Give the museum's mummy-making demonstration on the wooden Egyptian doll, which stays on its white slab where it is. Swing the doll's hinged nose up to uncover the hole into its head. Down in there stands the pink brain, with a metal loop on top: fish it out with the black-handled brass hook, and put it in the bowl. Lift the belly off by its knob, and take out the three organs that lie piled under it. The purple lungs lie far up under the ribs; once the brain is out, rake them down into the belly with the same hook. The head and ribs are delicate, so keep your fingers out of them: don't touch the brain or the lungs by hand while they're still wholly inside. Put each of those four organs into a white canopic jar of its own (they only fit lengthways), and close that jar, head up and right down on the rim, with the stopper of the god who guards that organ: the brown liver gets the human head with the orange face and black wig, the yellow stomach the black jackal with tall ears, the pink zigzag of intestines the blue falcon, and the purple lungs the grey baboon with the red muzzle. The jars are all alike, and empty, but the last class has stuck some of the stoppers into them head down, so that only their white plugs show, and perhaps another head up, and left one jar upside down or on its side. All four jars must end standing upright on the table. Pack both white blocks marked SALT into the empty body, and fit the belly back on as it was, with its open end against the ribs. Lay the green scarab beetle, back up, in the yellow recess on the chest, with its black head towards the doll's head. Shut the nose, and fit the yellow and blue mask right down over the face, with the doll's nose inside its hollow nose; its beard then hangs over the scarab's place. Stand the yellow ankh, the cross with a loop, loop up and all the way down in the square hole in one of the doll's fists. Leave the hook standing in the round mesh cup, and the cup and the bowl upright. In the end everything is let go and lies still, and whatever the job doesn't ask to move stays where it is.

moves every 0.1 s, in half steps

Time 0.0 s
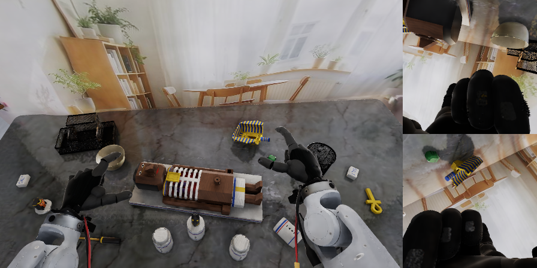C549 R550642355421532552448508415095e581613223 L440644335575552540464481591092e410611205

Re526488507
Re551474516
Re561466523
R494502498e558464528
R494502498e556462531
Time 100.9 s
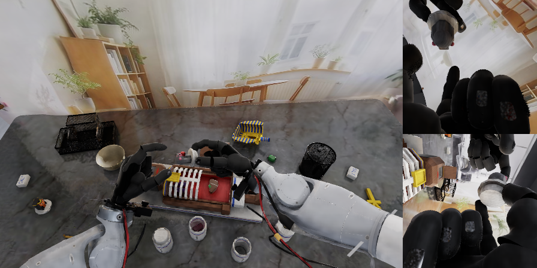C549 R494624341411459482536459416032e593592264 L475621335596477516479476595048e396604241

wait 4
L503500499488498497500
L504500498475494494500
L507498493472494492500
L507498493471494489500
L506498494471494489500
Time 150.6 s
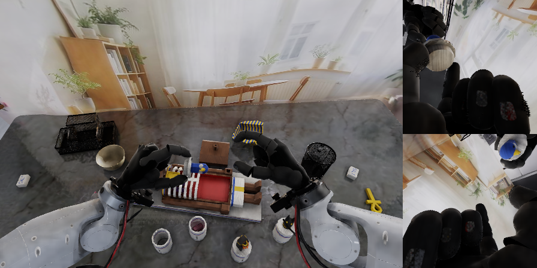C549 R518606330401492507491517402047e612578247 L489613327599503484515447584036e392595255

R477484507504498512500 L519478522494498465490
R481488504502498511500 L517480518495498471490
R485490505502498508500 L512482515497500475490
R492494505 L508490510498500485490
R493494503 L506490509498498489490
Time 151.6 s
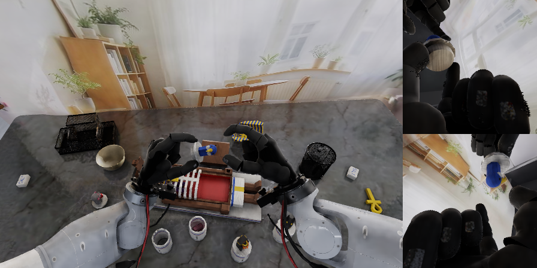C549 R512603331402482505492518402047e609582250 L494608333594470486497451587034e407606257

L501494503
L501494503501498498472
L502492501501498498472
L502492501501500498472
L500496500
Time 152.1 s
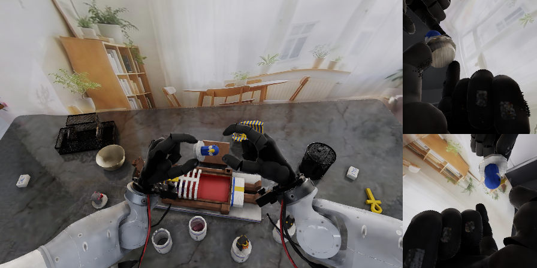C549 R512603332402482505492518402047e608583251 L494607333594468486496451587032e408606256

hold
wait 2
R500500500508498503500 L500498500487504501490
R498502499517496504500 L500498500473506504490
R498506499519496503500 L500500493471508505490
R497508501518494502500 L502500489471510505490
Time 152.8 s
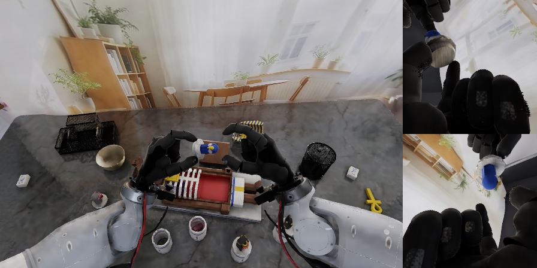C549 R512602331402479499494530405047e606585252 L493607334594468489500468595032e402604254

R497510501518494502500 L501502491471512505490
R497506501519496503500 L501500491472510506490
R480506501512498500500 L502498494486506503490
R466504505 L502496494
R471500501
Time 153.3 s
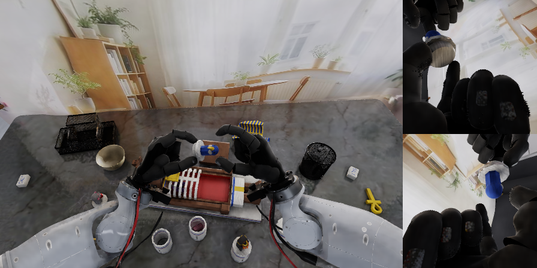C549 R508603332402479495496539408047e601590256 L493607333594469488506482598032e396600253

R477502499
R477504499
R478504498
R482504498
R482504498
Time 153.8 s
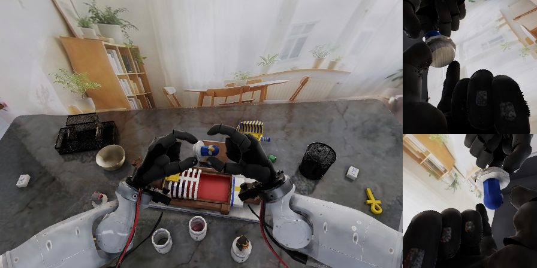C549 R503603332402479495496539408047e599592257 L494607333594469488506482598032e396600253

R482504498
R485504498
R487504499
R490502496
R495502497
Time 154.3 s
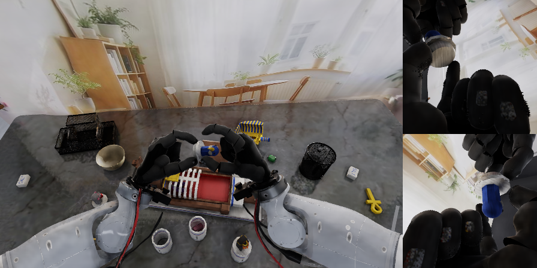C549 R500603333402479495496539408047e597593258 L494607333594469488506482598032e396600253

R498502496
R498504496
R498504496
R498502496
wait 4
R500500500500500500460
R500500500500500500460
R500502500500500500479
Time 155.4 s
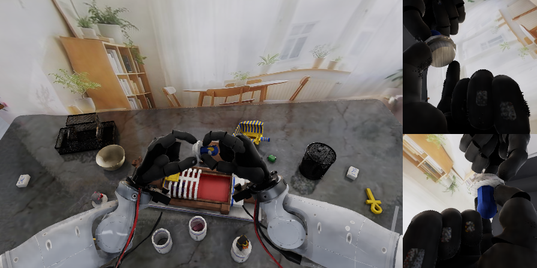C549 R500604332402479494497539408017e597593258 L493607333594469488506482598032e396600253

R502502504500502500486
R502502504500502500486
R502502504498502499486
R502502504
R502502504
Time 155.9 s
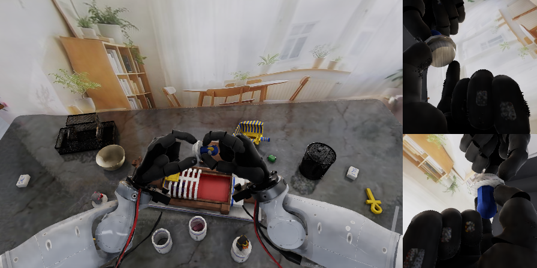C549 R500604332402479494497539408017e597593258 L493607333594469489506482598032e396600253

R503502502 L502498497
R503502502 L504498498
R502502504 L504498498
R502502504
R502502504
R502502504
R502502504 L502500497500500500523
L502500497500500500523
L481500500500500500518
L458504506
L454504509
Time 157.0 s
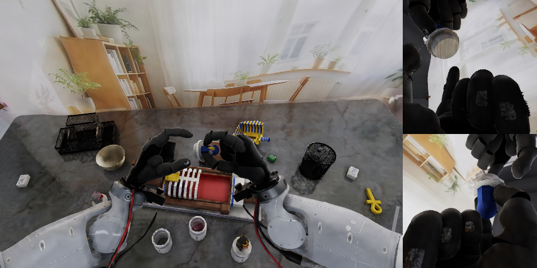C549 R500604332402479495496539408017e597593258 L489607333594469488507482598049e394599252

L472504506
L478504505
L475504505
L474504507
L477504507
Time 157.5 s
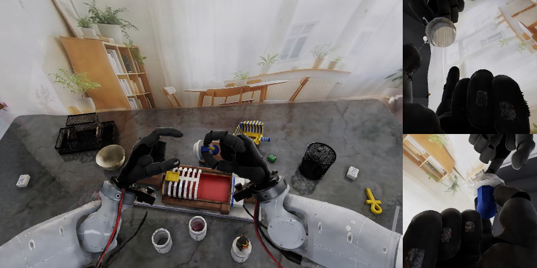C549 R500604332402479495496539408017e597593258 L484607333594469488507482598049e392597251

L480504506
L480504506
L480504506
L482504505
L488504504
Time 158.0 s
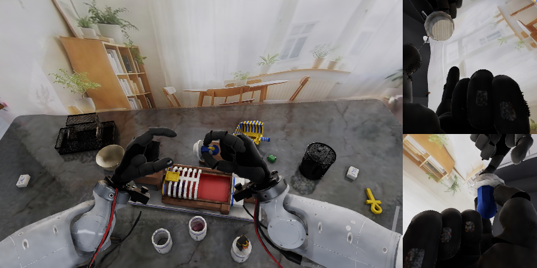C549 R500604332402479495496539408017e597593258 L481607333594469488507482598049e390595250

L492502505
L495502504
L495502504
L495502504
L495502504
L495502504
L496502502
hold
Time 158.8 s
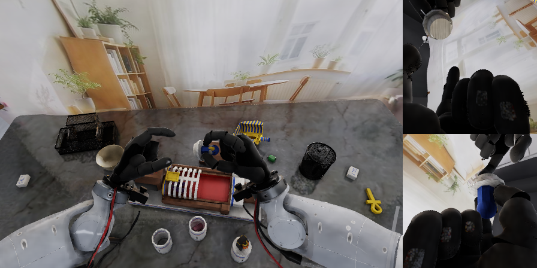C549 R500604332402479495496539408017e598592258 L480607334594469488506482598049e389594250

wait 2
R498514492502494489490 L483516489499500516500
R495526485502490478490 L468534480498500532500
R499532487503490473490 L461540472497500538500
R498532485503490473490 L463538469498500537500
R498532485503490473490 L463538469498500537496
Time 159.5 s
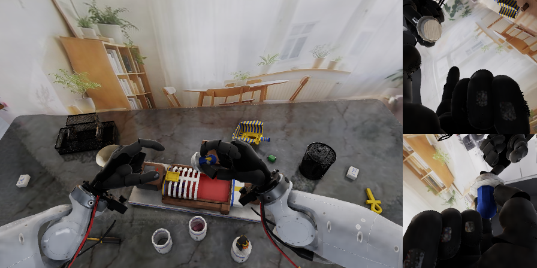C549 R498611328401499486513540409017e600589258 L471616329599497490510485598049e380585245

R498532485503490473490 L463540469498500537500
R499530487505490474490 L463538469498502537500
R497530486505490474490 L463538469497500538500
R497530486504492472490 L464538470500500538500
R498530485504492472490 L466538468498502537500
